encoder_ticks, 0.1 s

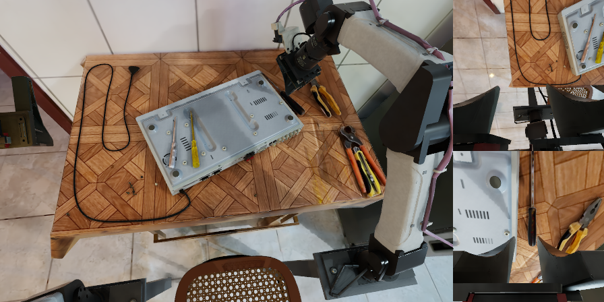R joints 8 132 120 -59 -6 -19, 490 -235 77, 30 15 -94, 46 -89 1, 40. L joints 12 77 83 -68 6 10, 278 359 229, 49 -1 -87, 1 -100 1, 86. Camera 46 58 589, 44 -12 -89, -13 -99 7
2137,3549,3410,1377,1980,1833,40,2186,2922,2995,1274,2117,2165,86

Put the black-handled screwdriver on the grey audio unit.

2131,3553,3366,1423,1975,1817,45,2186,2922,2995,1274,2117,2165,87
